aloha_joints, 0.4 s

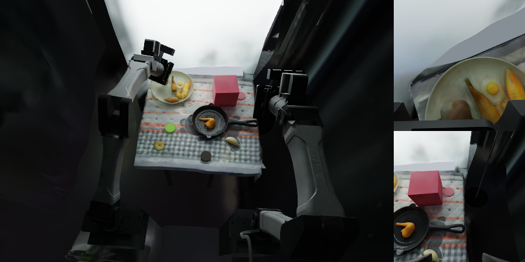R joints 0 73 72 -41 0 0, 338 -252 223, 74 -1 -67, 0 -100 0, 73. L joints -8 148 136 -41 7 13, 604 153 46, 59 -20 -78, -39 -92 -5, 40. Camera -102 -26 849, 49 1 -87, 5 -100 2
[-0.144, 2.578, 2.379, -0.710, 0.119, 0.234, 0.54, -0.003, 1.268, 1.249, -0.721, 0.002, -0.003, 0.98]

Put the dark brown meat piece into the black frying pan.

[-0.324, 2.246, 1.918, -0.545, 0.046, 0.154, 0.00, -0.003, 1.268, 1.249, -0.721, 0.002, -0.003, 0.99]
